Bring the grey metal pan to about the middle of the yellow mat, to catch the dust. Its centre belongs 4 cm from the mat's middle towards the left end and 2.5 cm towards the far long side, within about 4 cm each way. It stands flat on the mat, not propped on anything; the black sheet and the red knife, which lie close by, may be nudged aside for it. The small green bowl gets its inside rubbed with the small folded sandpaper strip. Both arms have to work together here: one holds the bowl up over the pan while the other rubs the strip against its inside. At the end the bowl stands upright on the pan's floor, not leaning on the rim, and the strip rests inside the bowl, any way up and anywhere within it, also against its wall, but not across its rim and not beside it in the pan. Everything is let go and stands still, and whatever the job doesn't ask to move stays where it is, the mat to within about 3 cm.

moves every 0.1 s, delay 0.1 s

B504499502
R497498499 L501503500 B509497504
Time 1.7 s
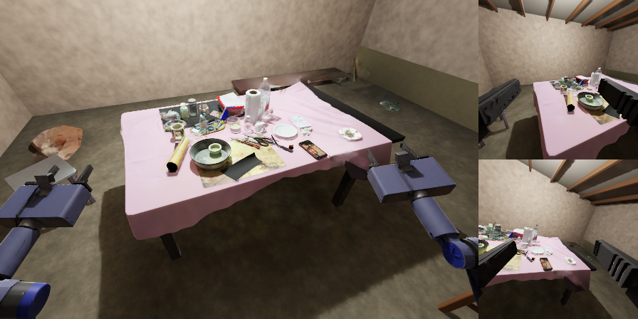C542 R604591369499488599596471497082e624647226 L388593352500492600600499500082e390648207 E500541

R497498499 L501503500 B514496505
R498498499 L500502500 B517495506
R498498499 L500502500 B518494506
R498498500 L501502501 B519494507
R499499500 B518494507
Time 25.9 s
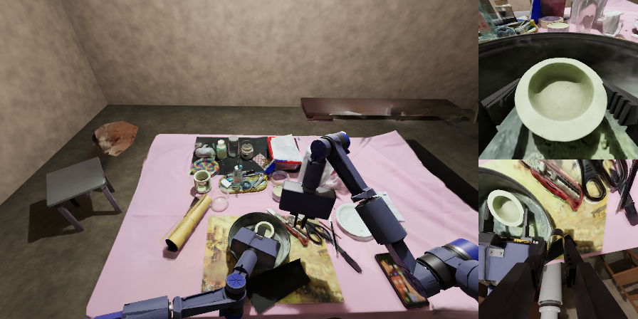C542 R550657342496598483596499473017e601619292 L525684355537550578590500457071e417637265 E500541

L500500500500500500460
L500500500500500500460
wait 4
L500497500
L500494500
R495500500 L499488497501500499490
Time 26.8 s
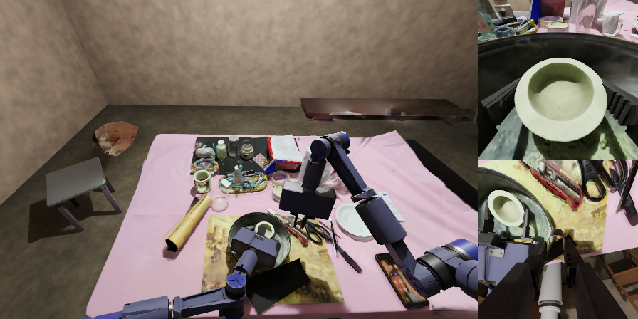C542 R550657342496598483596499473017e601619292 L526683355537550578590500457071e416638265 E500541

R490499499500502500500e500495504 L498482494502500499490
R482498497500505500500e495495504 L495478488504500498490
R474498495500506500500 L494474482506500497490
R467498495500507500500 L492478482506500498490
R463497495500507500500 L493480482505500497490
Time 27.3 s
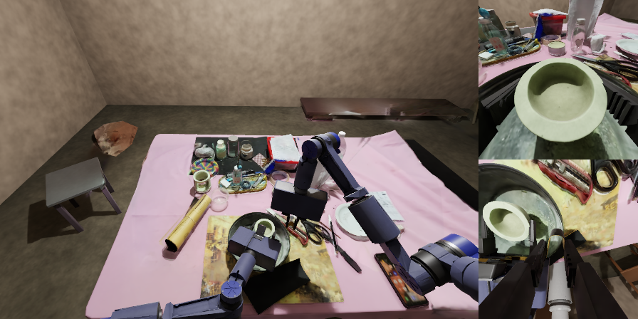C542 R539656341495598483593499463017e596618293 L523670349539541582590500457071e411640263 E500541

R465500497500505500500 L494487487504500498490
R468502499500504500500 L496492491503500499490
R474503501e486492504 L498496496e498503493
R479504502e491491505
R486504502
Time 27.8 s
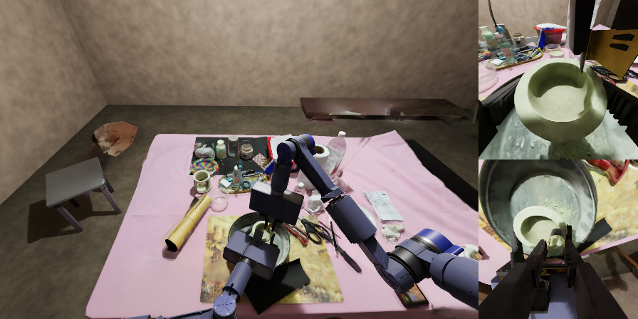C542 R525657340494598483590498457017e586616294 L521666344540537584590500457071e408642259 E500541

R491503502
R496501501
hold
hold
hold
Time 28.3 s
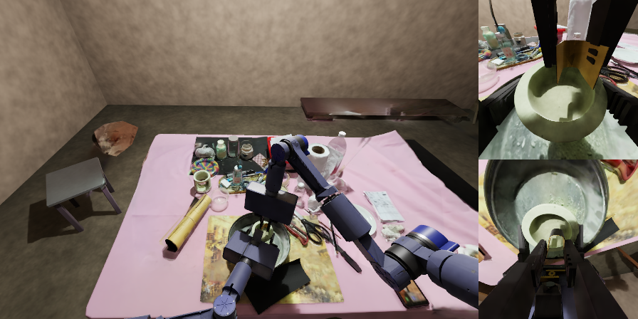C542 R522658341494598483590498457017e583614294 L521666344540537584590500457071e408642259 E500541

R497505501
R495512503
R496513502
R498514502
R500516502
R501512501
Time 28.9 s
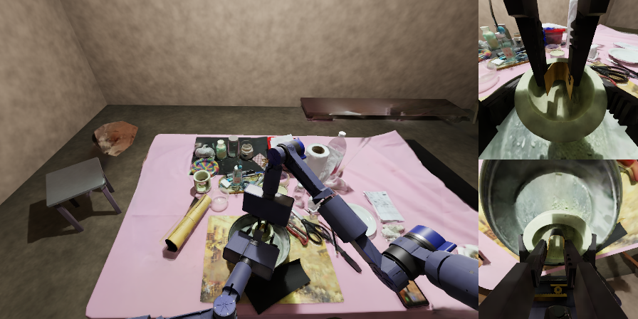C542 R520665343494599484590499457017e582615294 L521666344540537584590500457071e408642259 E500541

R501510501
R501511501
R502506505
R503500508
R502498506
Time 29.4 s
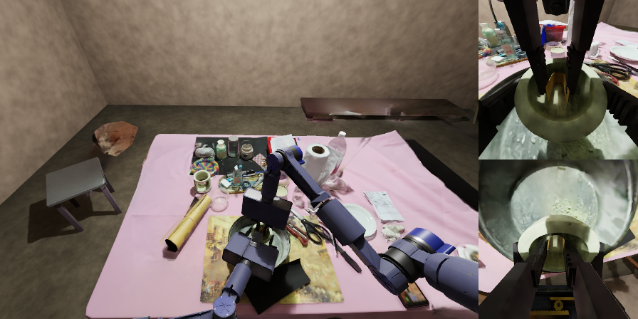C542 R520668343493598482591499459017e582616293 L520668344539538584591500458071e408642258 E500541

R501499503
R499500496
R496501490
R495502489
R497501494
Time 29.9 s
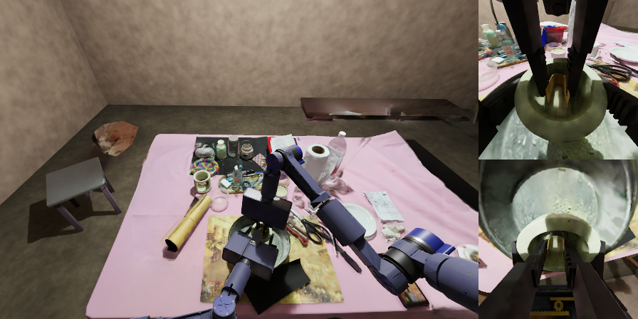C542 R519668342493599484591499458017e582616293 L520667344539538584591500458071e408642258 E500541

hold
R503500505
R505499510
R505498512
R503499507
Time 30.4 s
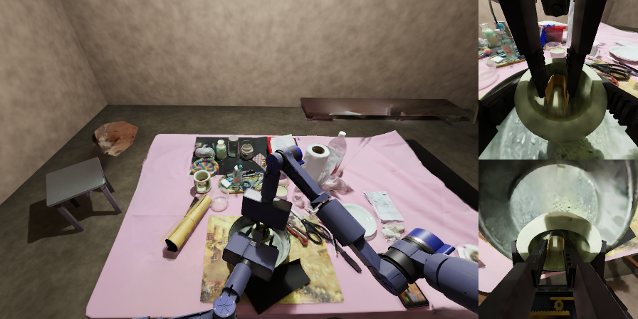C542 R519668342493598483591499458017e582616293 L520667344539538584591500458071e408642258 E500541

R501499502
R498500496
R496502490
R495502489
R497501494
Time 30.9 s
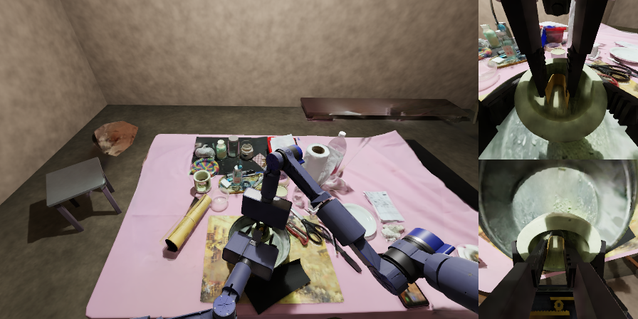C542 R519668342493599484590499457017e582616293 L520667344539538584591500458071e408642258 E500541

hold
R503500505
R505499510
R504498511
R503499507
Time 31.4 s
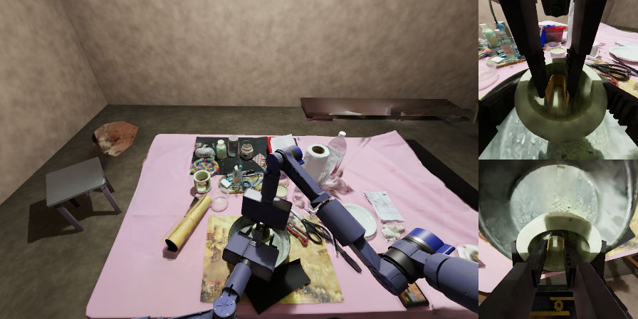C542 R520668342494598483591499458017e582616293 L520667344539538584591500458071e408642258 E500541

R501499502
R498500496
R496501491
R495502489
R497503494
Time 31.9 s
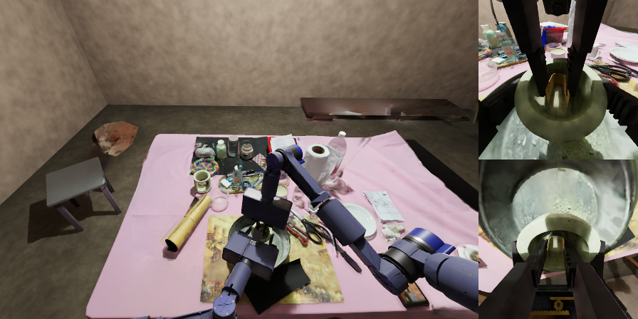C542 R519668342493599484591499457017e582616293 L520667344539537584591500458071e408642258 E500541

R499504499
R503501505
R505499510
R505498512
R503498508
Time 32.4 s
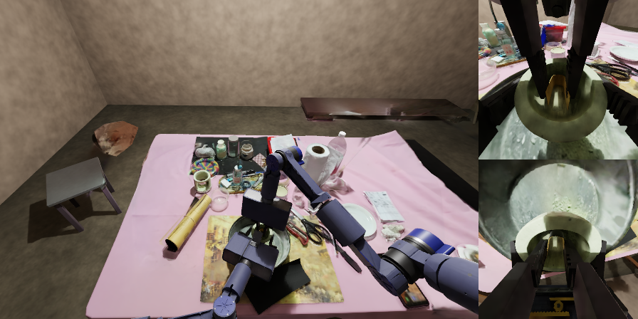C542 R519668342493598483591499458017e582616293 L520667344539538584591500458071e408642258 E500541

R501499502
R499501496
R496501491
R496501490
R497502494
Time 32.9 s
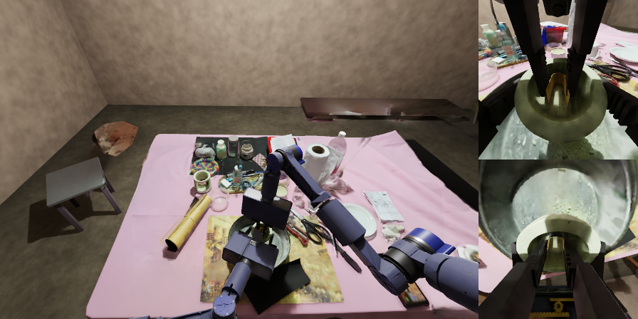C542 R519668342493599484591499458017e582616293 L520667344539537584591500458071e408642258 E500541

R499501498
hold
R502500504
R503500507
R503499507
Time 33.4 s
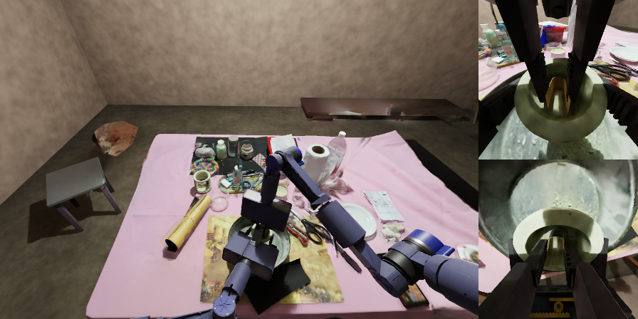C542 R519668341493598483591499458017e582616293 L520667344539538584591500458071e408642258 E500541

R503498507
R503498507
R502499504
hold
R500500499
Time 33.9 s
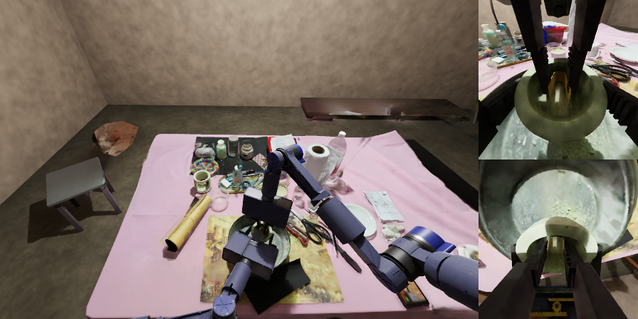C542 R520668343494598483591499459017e582615294 L520667344539538584591500458071e408642258 E500541

R499500497
R498501496e497506495
R498503496e497506495
R498503496
R498501497
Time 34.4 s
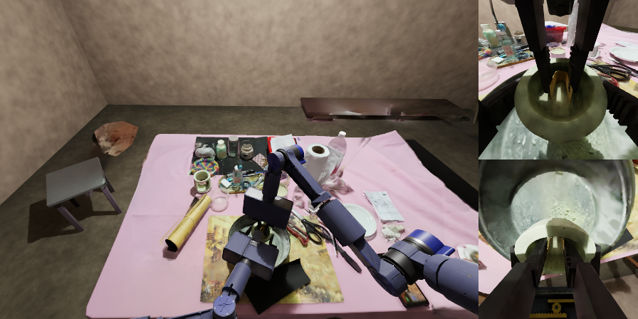C542 R520668343494599484590499457017e582616293 L520667344539538584591500458071e408642258 E500541

R499501497
R499501496
R498500496
R499500498
hold
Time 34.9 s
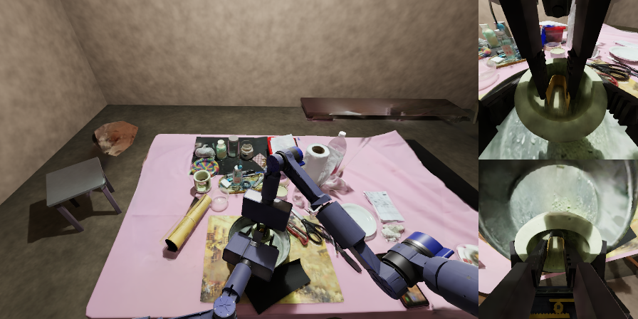C542 R519668342494599484590499457017e582617292 L521667344539538584590500457071e408642258 E500541

R501500502
R501500503
R501499503
R502499503
R502500504
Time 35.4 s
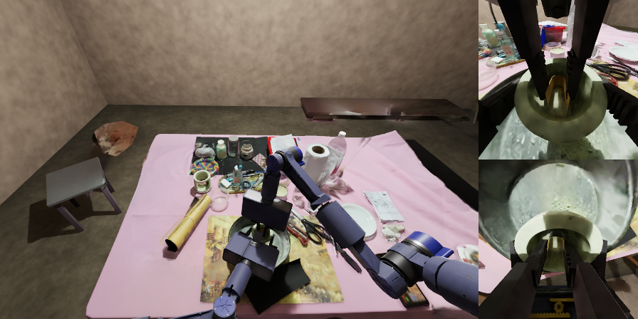C542 R519668341494598483590499457017e581617292 L521667344539538584590500457071e408642258 E500541

R501500503
hold
hold
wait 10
R500496499
R500491499
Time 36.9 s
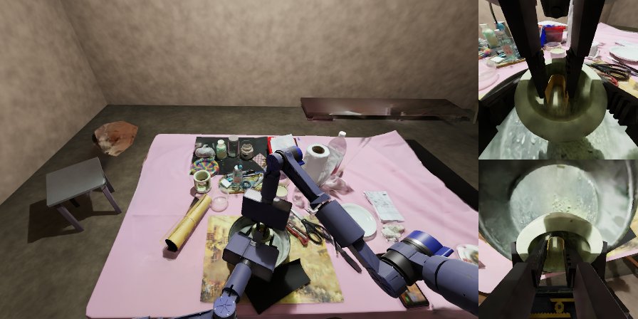C542 R519668342494598483591499458017e581616292 L521667344539538584590500457071e408642258 E500541

R499493499500500500514
R499498499500500500509
R500499499
hold
R501493500
